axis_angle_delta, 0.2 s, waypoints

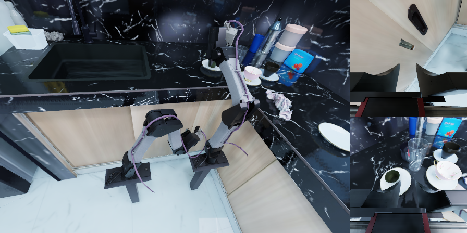R 354 -315 100, 62 -76 -19, -77 -63 -1, 45. L 195 -123 -383, 77 -44 -45, -63 -48 -61, 49. Camera -331 150 416, 65 -24 -72, -22 -97 11

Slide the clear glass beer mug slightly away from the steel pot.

right position: -0.7 -1.5 -0.3; rotation: -0.46 0.62 -0.63 2.2; gripper: 4.5
left position: 0.0 0.0 0.0; rotation: 0.98 0.20 -0.01 0.1; gripper: 5.0
